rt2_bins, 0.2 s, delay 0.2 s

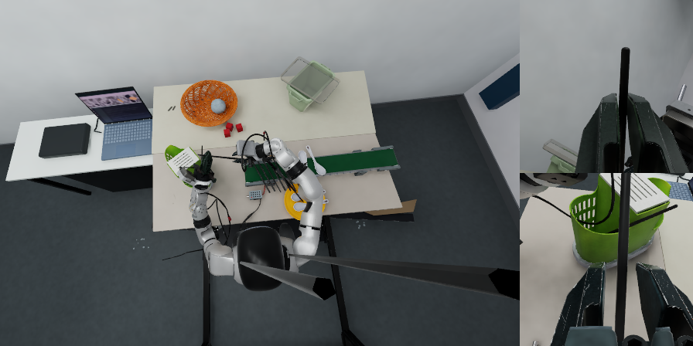R 353 64 256, 7 87 -49, 99 -1 12, 20. L 350 148 322, 67 -39 63, -73 -49 47, 6. Camera 53 -4 987, 30 -2 -95, -12 -99 -1

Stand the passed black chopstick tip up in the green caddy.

0 127 118 128 128 130 111 187 126 137 132 140 133 134 255
